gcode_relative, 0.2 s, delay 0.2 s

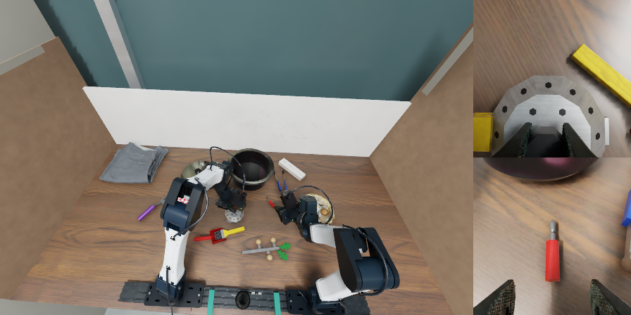R 356 -156 69, 69 42 -59, 53 -85 0, 47. L 325 54 69, -26 -44 -86, -86 51 0, 20. Camera -84 45 882, 67 1 -74, 5 -100 2

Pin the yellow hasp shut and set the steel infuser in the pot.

T1 G91 G1 X14.9 Y7.8 Z-14.4 A0.1 B-0.6 C-0.6 S46.1
T2 G91 G1 X0.0 Y0.0 Z0.0 A0.0 B0.0 C0.0 S8.0
